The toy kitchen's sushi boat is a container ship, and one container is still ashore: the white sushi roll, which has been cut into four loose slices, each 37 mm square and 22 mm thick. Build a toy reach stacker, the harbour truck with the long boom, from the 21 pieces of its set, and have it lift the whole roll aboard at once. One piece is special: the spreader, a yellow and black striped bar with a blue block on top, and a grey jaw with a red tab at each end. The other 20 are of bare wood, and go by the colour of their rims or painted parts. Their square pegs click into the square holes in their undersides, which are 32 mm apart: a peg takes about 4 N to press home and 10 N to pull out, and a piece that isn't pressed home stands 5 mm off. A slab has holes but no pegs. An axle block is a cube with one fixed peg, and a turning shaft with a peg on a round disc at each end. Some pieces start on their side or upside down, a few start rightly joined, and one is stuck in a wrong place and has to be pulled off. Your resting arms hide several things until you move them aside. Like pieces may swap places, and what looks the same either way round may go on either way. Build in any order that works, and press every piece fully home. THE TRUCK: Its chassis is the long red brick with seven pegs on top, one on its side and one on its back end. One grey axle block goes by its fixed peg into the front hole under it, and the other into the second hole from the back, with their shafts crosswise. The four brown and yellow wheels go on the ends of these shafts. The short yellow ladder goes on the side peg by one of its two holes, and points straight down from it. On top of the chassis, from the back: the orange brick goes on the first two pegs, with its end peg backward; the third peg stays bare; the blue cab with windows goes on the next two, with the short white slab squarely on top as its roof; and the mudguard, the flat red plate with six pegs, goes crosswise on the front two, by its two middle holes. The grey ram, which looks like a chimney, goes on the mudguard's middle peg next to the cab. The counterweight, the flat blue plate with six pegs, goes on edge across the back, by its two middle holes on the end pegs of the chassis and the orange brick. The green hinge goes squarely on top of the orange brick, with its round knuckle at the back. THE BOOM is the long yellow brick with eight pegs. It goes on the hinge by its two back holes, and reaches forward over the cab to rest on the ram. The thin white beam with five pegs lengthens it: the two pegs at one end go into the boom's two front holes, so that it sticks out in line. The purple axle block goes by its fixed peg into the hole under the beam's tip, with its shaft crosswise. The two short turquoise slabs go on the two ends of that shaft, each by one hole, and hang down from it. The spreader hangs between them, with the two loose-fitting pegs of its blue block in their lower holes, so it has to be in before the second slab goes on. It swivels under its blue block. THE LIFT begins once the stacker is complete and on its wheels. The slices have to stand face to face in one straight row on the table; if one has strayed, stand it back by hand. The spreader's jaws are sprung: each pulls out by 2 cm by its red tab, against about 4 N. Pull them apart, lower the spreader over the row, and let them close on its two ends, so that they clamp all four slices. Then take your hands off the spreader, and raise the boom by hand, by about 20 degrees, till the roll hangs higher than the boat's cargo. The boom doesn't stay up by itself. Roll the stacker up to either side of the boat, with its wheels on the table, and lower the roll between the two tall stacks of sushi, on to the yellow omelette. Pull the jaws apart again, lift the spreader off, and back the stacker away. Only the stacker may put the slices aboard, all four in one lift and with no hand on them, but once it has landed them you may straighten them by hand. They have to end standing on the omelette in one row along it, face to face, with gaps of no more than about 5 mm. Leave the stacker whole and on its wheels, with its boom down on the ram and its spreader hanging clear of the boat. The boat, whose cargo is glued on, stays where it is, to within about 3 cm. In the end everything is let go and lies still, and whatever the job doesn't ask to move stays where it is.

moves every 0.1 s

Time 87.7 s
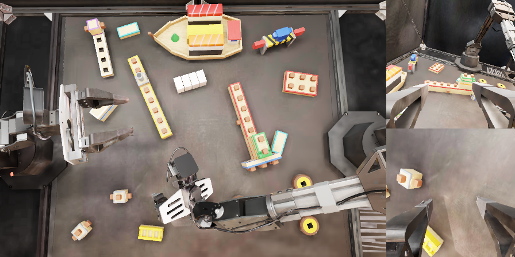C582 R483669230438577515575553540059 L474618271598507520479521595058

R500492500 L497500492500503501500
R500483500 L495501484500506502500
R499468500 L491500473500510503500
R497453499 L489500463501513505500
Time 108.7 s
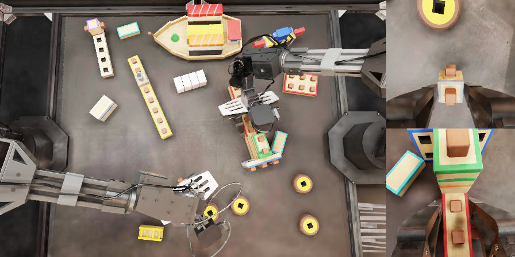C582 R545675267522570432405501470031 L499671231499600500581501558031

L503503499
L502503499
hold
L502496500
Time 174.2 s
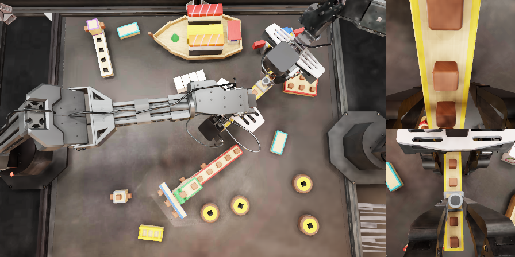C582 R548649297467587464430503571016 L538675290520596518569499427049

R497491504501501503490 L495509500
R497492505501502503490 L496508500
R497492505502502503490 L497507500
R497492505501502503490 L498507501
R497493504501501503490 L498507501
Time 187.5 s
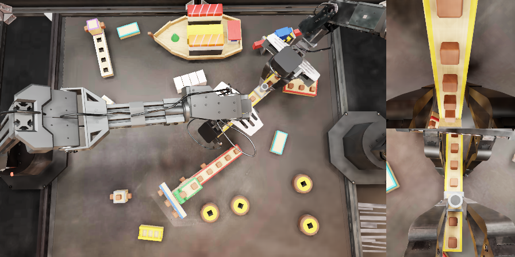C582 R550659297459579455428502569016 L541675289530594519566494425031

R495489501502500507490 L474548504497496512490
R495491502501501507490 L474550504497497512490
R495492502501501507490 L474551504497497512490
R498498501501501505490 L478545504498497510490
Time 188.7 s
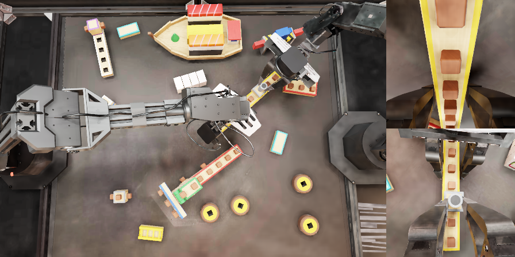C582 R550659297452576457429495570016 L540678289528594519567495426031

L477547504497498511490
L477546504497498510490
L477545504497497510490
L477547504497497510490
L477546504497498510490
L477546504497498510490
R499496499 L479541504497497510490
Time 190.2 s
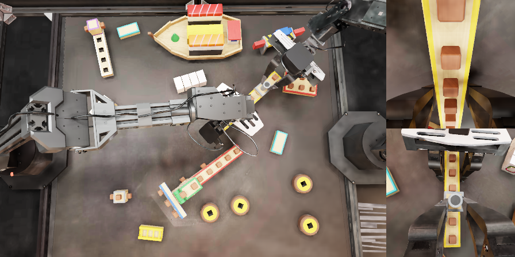C582 R550654296452576456429495570016 L540678289523596519568498426031

R497497502 L493509501498498505490
R497497503 L495507501498498504490
R498497503 L496505501498499504490
R497497503 L497503501499499503490
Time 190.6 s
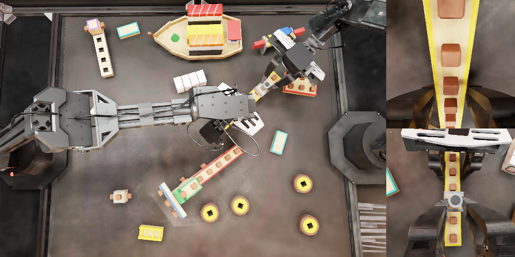C582 R550654296452576456429495570016 L539678289520596518568499427031

R497497503 L498504501499499502521
R498497502 L499504501499499501521
R498497502 L499503501499499501518
R498497502 L499503502
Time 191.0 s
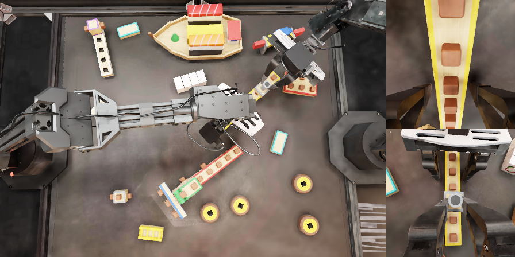C582 R550654297452576456429495570016 L539678288519597517568500427051

R498498502 L499503502
R498498502 L499504502
R498498502 L499504502
R498498502 L499504502
R498498502 L499504502
R498498501 L499504502
R498498502 L499504502
R498498502 L500504501
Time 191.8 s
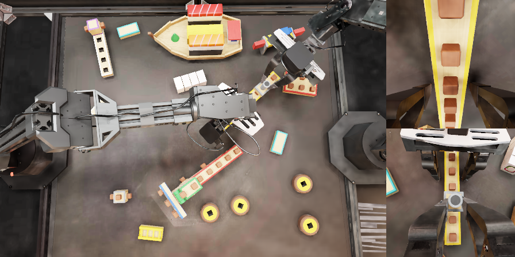C582 R550654297451576456429495570016 L539678289519597517569500427051

R498498502 L500503501
R499498501 L499504502
R499498501 L499503502
R499499501 L499504502
R499499501 L499503502
R498499501 L499503502
R499499501 L499503502
R499499501 L499503502
R499499501 L499503502
R499499501 L499503502
R499499501 L499503502
R499499501 L499503501
L499503502
L499503502
R499491500 L498496501
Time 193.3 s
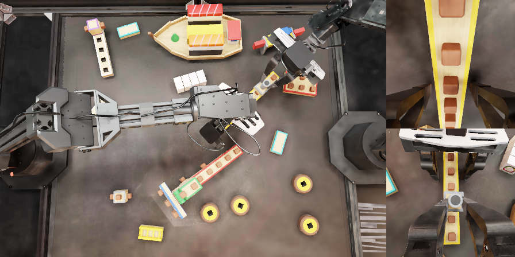C582 R550653297451576457429495570016 L539678289519597517569500427051

R499483500 L497489500
R508478501500504500490 L494476497499500501500
R516477502501509500490 L492464494499501501500
R523486503500513500490 L487455487497502502500
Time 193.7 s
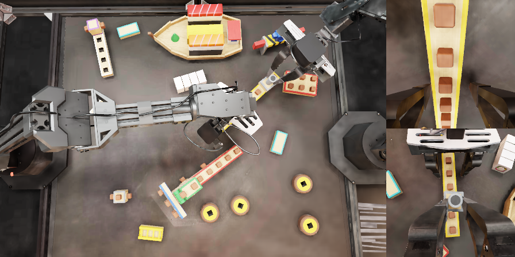C582 R552645298448576461434493575016 L535675288514598515570501428051

R526497502499515499490 L483451481496503503500
R523503501499515499490 L481457480495504504500
R520505500499515499490 L480461475494505505500
R520507500498516499490 L477463471493506506500
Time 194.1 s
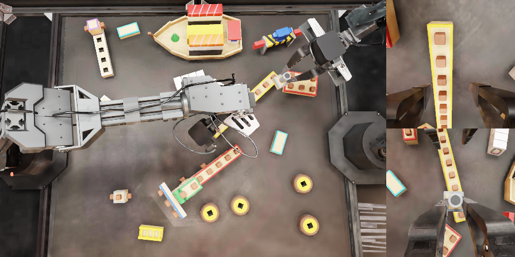C582 R560645299443577471448494585016 L528665283506599508568502427051

R519507500498515499490 L478464470493506506500
R519507501498515499490 L477464469493506506500
R519508501499516500490 L475465468493506507500
R518508501498515500490 L476467470493506507500
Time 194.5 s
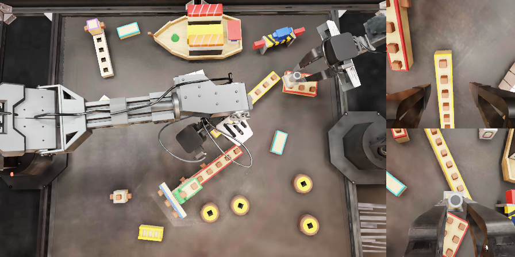C582 R566646300438576482465493593016 L520657275496600499565502424051

R518509501498515499490 L475468469493506507500
R519509500498516499490 L474469469493506507500
R518510500498515499490 L475469470494506505500
R522511501498518500490 L476478471495505504500
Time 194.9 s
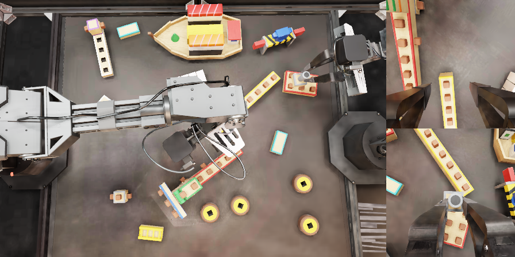C582 R572647301436577493482493598016 L512650267486599491562501421051

R526514501497520500490 L476486472496504503500
R519512501497514500490 L484490479498504502500
R515516500497511499490 L492496487499503500500
R513519499497509499490 L496502492
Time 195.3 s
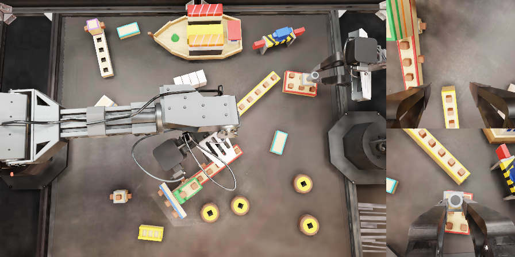C582 R579650302436576504499494600016 L507650262482598489560502420051

R513520500498509499490 L498503493
R512518500498508500490 L499501494
R507517498498504500490 L500497494
R504516497498502500490 L500494494
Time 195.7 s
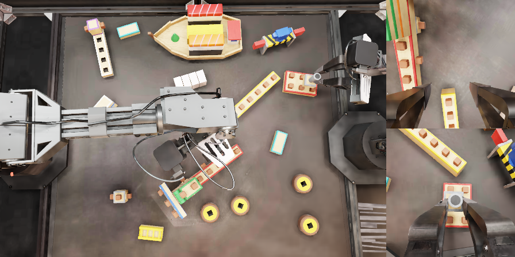C582 R582654303436576509507493600016 L507653262483598489560502420051

R502515497 L499494494
R501515497497501499490 L499494494
R501515497497501499490 L499493494
R501515496 L499493494
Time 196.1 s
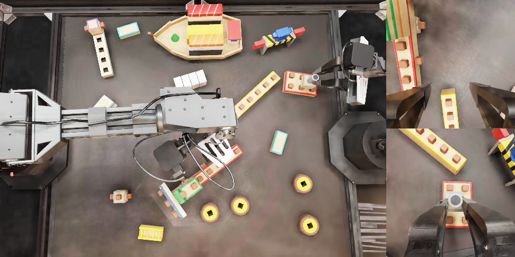C582 R582657303436576510508493599016 L507653262483598489560502420051

R501513496 L500492494
R501509496 L500492494
R501508496 L500492494
R500507495 L500492494
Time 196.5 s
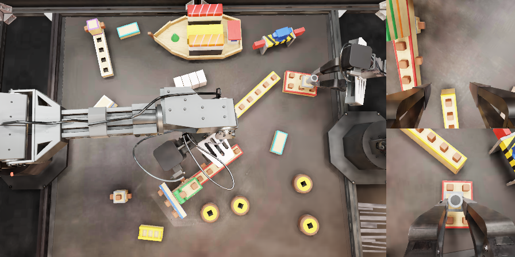C582 R582658303436576510508494599016 L507653262483598489560502420051

R501507495 L500492494
R501507495 L500492494
R501507495 L500492494
R501507495 L500492494
R501507496 L500492494
R501507495 L500492494
R501507495 L500493494
R501507495 L500495496
R501507495 L499497498
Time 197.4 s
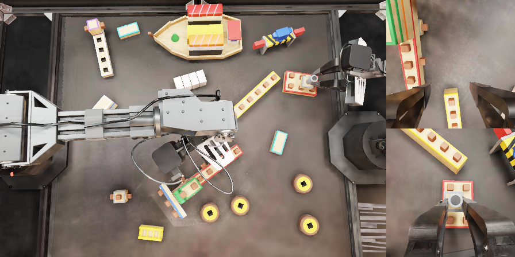C582 R582658303436577510508494600016 L507652261484598489559501419051

R501507495
R500505497
R500503499
hold
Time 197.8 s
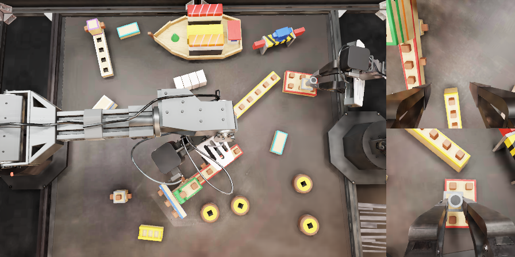C582 R582659302437577508508495600016 L507651261484598489559500419051

hold
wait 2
R500503500
R500504500
R500505500
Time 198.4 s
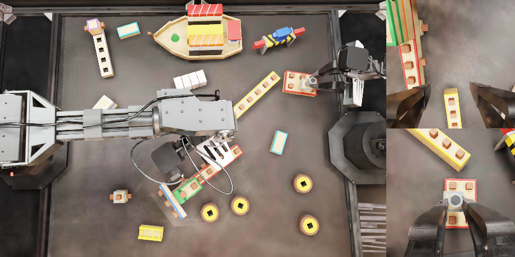C582 R582660302437577508507496600016 L507651261484598489559500419051

R501505500500499501490
R501506500
R501505501
R500504500
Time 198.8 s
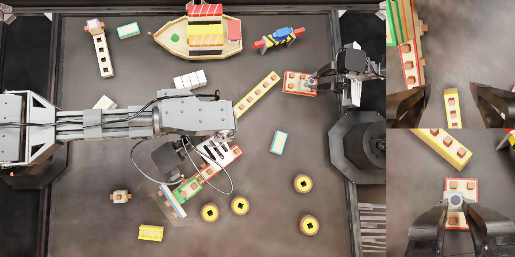C582 R582662302436577507506496600016 L507651261484598489559500419051

R500503500
R501503500
R501503499
hold
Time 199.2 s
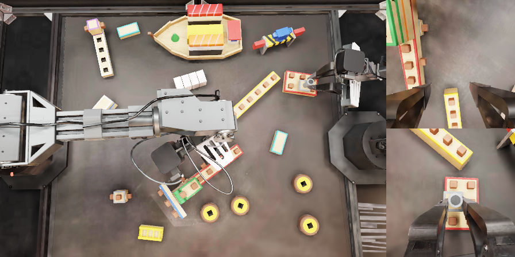C582 R582663302436577507506496600016 L507651261484598489559500419051

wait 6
R500499501
R499499502
R499499502
hold
hold
hold
R499499502
R500499501
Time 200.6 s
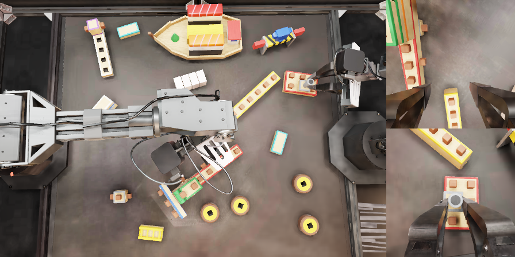C582 R582663302436577507507496600016 L507651261484598489559500419051

R500498501
R500498501
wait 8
R500501501
R500502501
R499503500
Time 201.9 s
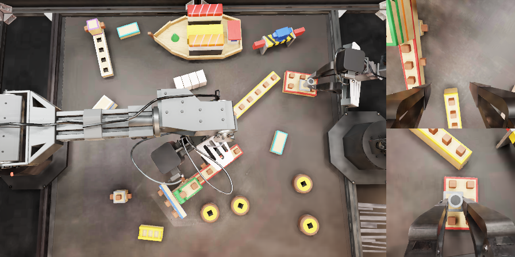C582 R582663302436577507507496600016 L507651261484598489559500419051

R500504500
R500503500
R500504499
R500504499
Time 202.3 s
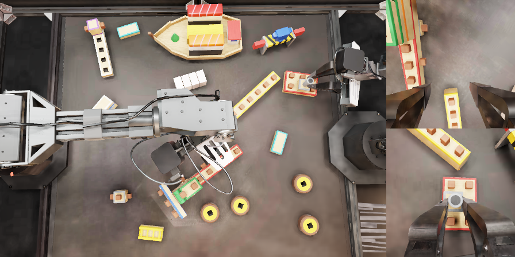C582 R582663303436576508507496600016 L507651261484598489559500419051

R500503499
R501503498
R501503498
R501503498
R501503498
R501504498
R501503498
R500503497
R500503497
R501503498
R501503498
R501504498
R501504498
R501503498
R501503498
R501503497
R501503497
R501504496
R501504496
R501505495
R501505494
R501505494
R501505493
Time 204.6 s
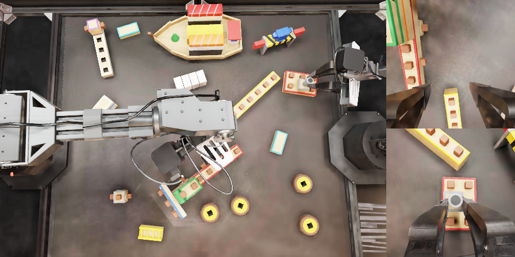C582 R582663303436576509508495600016 L507651261484598489559500419051

R501505493
R501504494
R501504494
R501505494
R501505495
R501505494
R501505494
R501505494
R501505494
R501505494
R501505494
R501505494
R501504495
R501504495
R501504495
R501504495
R501504495
R501504494
R501504493
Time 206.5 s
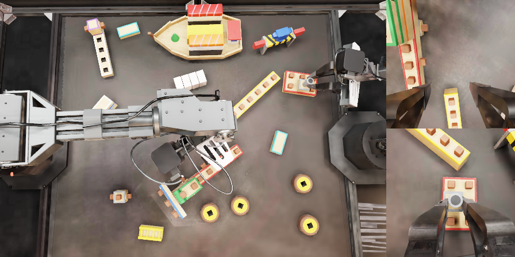C582 R582663303436576509508495600016 L507651261484598489559500419051

R501504493
R500503494
R500502496
R499501497
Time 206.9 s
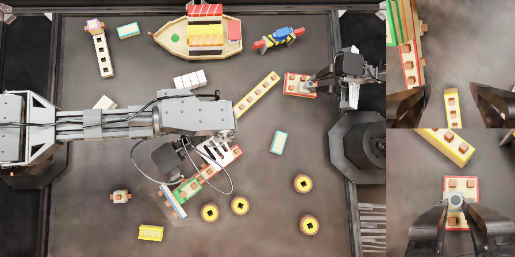C582 R583665301436577508507496600016 L507651261484598489559500419051

R499500498
R499500498
R499500498
R499500498
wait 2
R499502499501499500490
R500504499
R500505500
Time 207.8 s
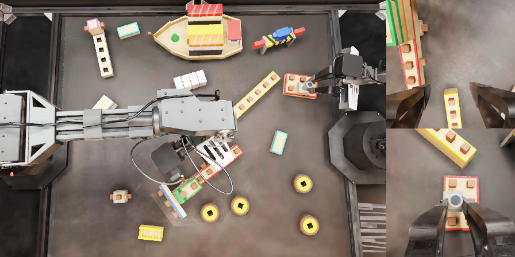C582 R582665301436576508506494600016 L507651261484598489559500419051

R500507499
R500508499501500499490
R501508499
R501506499
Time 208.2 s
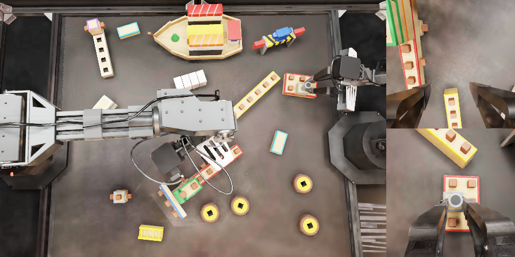C582 R582666301436576509506493600016 L507651261484598489559500419051

R502505499
R502505499
R502505499
R502505499
R502505499
R502505499
R502505498
R503505499
R503501499
R502497499
R502498498499500499520
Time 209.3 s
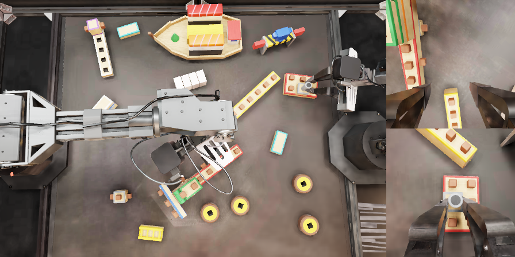C582 R582666301436577509506493600017 L507651261484598489559500419051

R501499499499500500520
R501499501500500500515
hold
R501499502
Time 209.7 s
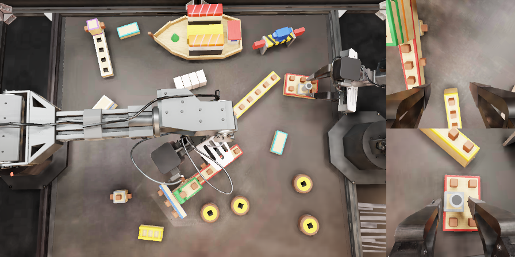C582 R582666300437577508505493600034 L507651261484598489559500419051

R500499502
R500499502
R501499502
R500499502
R500499502
R500499502
R500499502
R500499502
R500499502
R500499502
R501499503
R500499502
R500499502
R500499502
hold
R501499502
R500499502
R500499502
R500499502
R500499502
R500499502
R500499502
R500499502
R500499502
R500499502
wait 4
L500492500
L500484500
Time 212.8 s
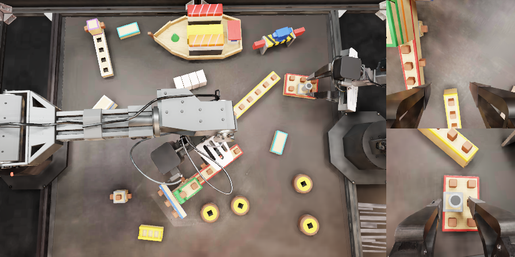C582 R582666300436577509505493600034 L506650261483598489559501419051

L501480500500494499500
L502480500500488498500
L503484499500482498500
L503487499501479498500
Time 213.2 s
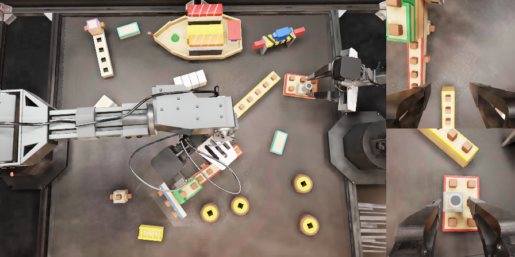C582 R582666300436577509505493600034 L506645260485598487571501429051

L503491500501478498500
L503493500500478498500
L502495499500478498500
L501497500500478499500
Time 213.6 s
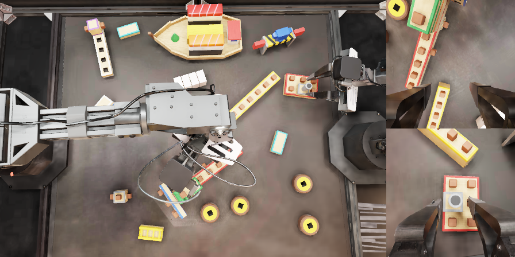C582 R582666300436577509505493600034 L507643259491598485587501451051

L502498500500478499500
L502499500500478499500
L502499499501478499500
L502499499501478499500
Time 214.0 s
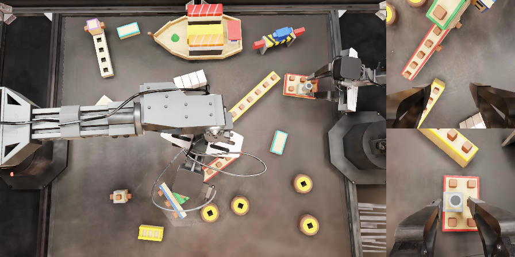C582 R582666300436577509505493600034 L507643258495599484597501477051

L502499499500478499500
L502500497500479499500
L502500497501479499500
L502500496501479499500
